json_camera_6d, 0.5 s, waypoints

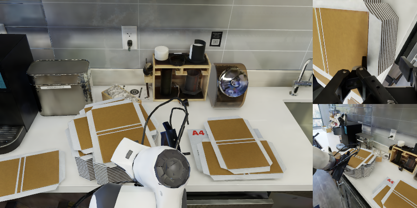R -73 186 796, -29 20 94, 23 96 -13, 55. Camera 777, 2 -79 -62
{"arm": {"position": [-0.073, 0.186, 0.796], "rotation": [0.927, -0.180, 0.328, 0.234, 0.963, -0.131], "gripper": 0.055}}

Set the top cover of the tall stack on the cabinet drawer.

{"arm": {"position": [-0.070, 0.166, 0.798], "rotation": [0.932, -0.206, 0.300, 0.240, 0.967, -0.081], "gripper": 0.055}}
